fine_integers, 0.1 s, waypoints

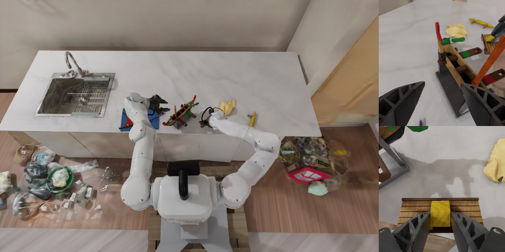R 538 -152 94, 46 13 -88, 17 -98 -6, 24. L 630 126 161, 27 -75 -60, -94 -33 0, 49. Camera -182 -29 1351, 48 1 -88, -2 -100 -2
53822,-15203,9369,-29415,-2348,-7381,2414,62961,12563,16086,19820,-13975,9874,4940

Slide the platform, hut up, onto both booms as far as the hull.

52878,-11289,10423,-27801,-6187,-8198,0,62967,12566,16094,19803,-14013,9918,5008
